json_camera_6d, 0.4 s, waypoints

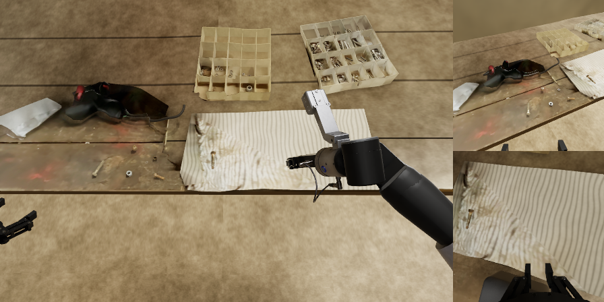R 165 24 831, -24 5 97, 96 -12 24, 20. L -417 117 689, 32 -41 85, 92 33 -20, 70. Camera 858, -2 -46 -89
{"right": {"position": [0.165, 0.024, 0.831], "rotation": [-0.131, -0.991, 0.020, 0.963, -0.123, 0.240], "gripper": 0.020}, "left": {"position": [-0.417, 0.117, 0.689], "rotation": [0.201, -0.852, -0.483, 0.924, 0.328, -0.195], "gripper": 0.070}}

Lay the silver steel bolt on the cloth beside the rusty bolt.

{"right": {"position": [0.186, 0.028, 0.824], "rotation": [-0.135, -0.991, 0.013, 0.959, -0.127, 0.255], "gripper": 0.020}, "left": {"position": [-0.417, 0.117, 0.689], "rotation": [0.201, -0.852, -0.483, 0.924, 0.328, -0.195], "gripper": 0.070}}
